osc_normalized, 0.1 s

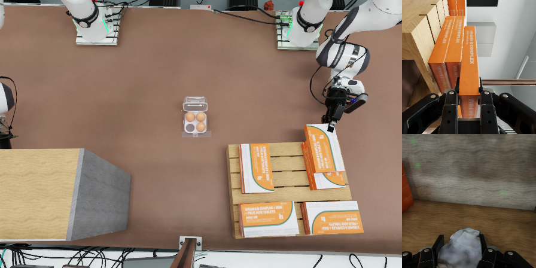R 810 -594 239, 91 21 -37, 22 -98 0, 53. L 559 522 164, 94 -35 0, 0 0 100, 25. Camera 876 35 1040, -32 0 -95, -2 100 0

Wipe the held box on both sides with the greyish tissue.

[-0.089, -0.005, 0.028, -0.006, 0.003, 0.017, 0.73, -0.018, -0.010, 0.045, 0.001, 0.009, 0.003, 1.00]
